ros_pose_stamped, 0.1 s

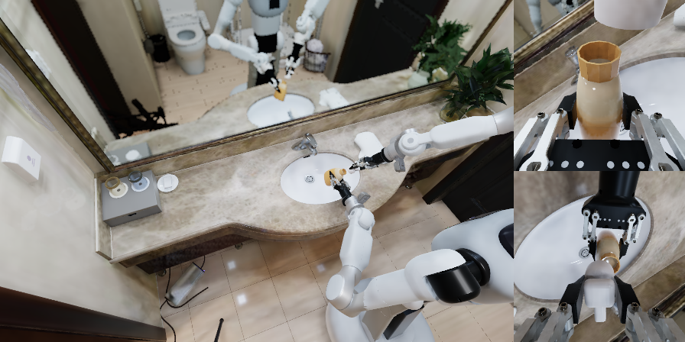R 542 59 177, 33 41 -85, 17 86 48, 36. L 591 114 92, 97 -15 -21, -23 -84 -48, 47. Camera 23 748 1217, 53 -19 -83, -33 -94 1
right_pose: {position: {x: 0.5418, y: 0.0594, z: 0.1770}, orientation: {x: 0.122, y: 0.954, z: 0.235, w: 0.143}}
right_gripper: {position: 0.0364}
left_pose: {position: {x: 0.5913, y: 0.1144, z: 0.0921}, orientation: {x: -0.734, y: 0.254, z: -0.620, w: 0.115}}
left_gripper: {position: 0.0474}

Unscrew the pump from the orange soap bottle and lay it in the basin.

right_pose: {position: {x: 0.5418, y: 0.0594, z: 0.1770}, orientation: {x: 0.122, y: 0.954, z: 0.236, w: 0.142}}
right_gripper: {position: 0.0000}
left_pose: {position: {x: 0.5929, y: 0.1452, z: 0.0926}, orientation: {x: -0.748, y: 0.228, z: -0.614, w: 0.106}}
left_gripper: {position: 0.0038}
